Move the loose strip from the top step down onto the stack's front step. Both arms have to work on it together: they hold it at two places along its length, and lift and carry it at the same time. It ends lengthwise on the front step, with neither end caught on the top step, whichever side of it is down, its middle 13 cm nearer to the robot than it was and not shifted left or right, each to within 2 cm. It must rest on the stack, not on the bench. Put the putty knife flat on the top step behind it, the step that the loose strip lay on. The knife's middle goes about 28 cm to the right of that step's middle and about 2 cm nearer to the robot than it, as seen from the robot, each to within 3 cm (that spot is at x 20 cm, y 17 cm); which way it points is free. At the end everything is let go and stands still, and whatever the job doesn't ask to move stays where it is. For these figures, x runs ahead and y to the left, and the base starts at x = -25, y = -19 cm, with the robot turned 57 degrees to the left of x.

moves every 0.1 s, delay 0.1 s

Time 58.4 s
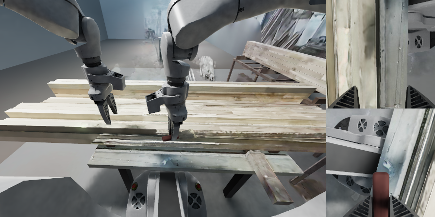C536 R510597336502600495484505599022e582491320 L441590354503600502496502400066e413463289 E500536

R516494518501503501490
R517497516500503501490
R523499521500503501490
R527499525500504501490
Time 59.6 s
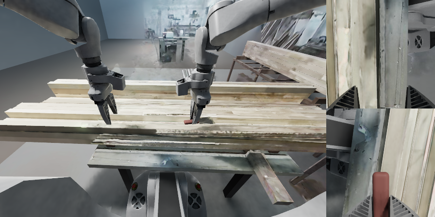C536 R537595359500600496495504600022e599489312 L441590354503600502496502400066e413463289 E500536

R518499516e508507497
R518499516500502500490e508508498
R523501519499503501490
R528502523499504501490
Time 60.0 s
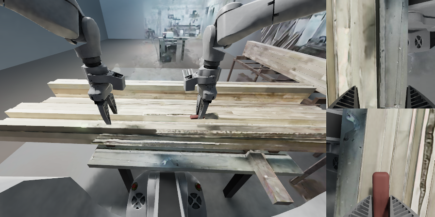C536 R545594367500600497499503600022e603491311 L441590354503600502496502400066e413463289 E500536

R519502514
R519501515500502500490
R525502519500502500490
R529502523500503500490
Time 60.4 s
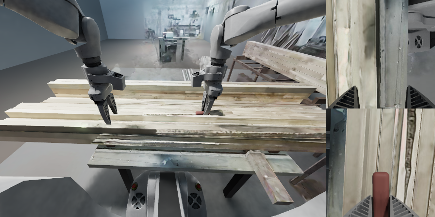C536 R554594375500600496503504600022e605493310 L441590354503600502496502400067e413463289 E500536

R519502514
R519503514499502500490
R525503518499503500490e497502502
R530504523500504500490e497504503
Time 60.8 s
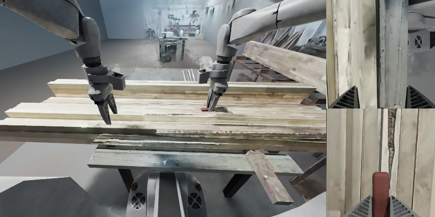C536 R563595383500600496507504600022e605496311 L441590354503600502496502400067e413463289 E500536

R515501514
R510514508
R512527508499501500490
R510527506
